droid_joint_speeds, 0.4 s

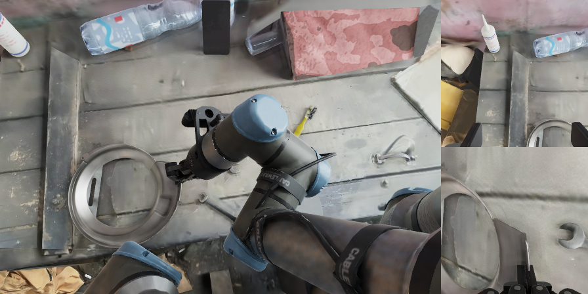R joints -40 -103 -145 2 113 51, 301 65 40, -4 52 -85, 5 -85 -52, 3. L joints -45 -53 -109 -85 73 42, 374 320 443, 50 4 -87, 1 -100 -4, 88. Camera 140 -1 753, 30 -5 -95, -15 -99 0

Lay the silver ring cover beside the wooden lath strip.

[0.00, -0.04, -0.01, 0.05, 0.00, 0.00, 0.74, 0.00, 0.00, 0.00, 0.00, 0.00, 0.00, 0.00]
